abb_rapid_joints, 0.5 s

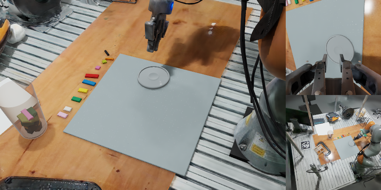R joints -42 34 10 -98 19 66 -42, 429 -124 106, 0 49 -87, -2 -87 -49, 29. Camera 67 565 739, 35 -57 -74, -89 -46 -6
MoveAbsJ [-42.1,34.4,10.4,-97.9,18.9,66.2,-41.5], vmax, fine, tool0;
g_MoveTo 29.3;

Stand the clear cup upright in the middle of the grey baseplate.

MoveAbsJ [-23.8,26.3,12.8,-95.0,13.1,64.3,-17.9], vmax, fine, tool0;
g_MoveTo 30.1;
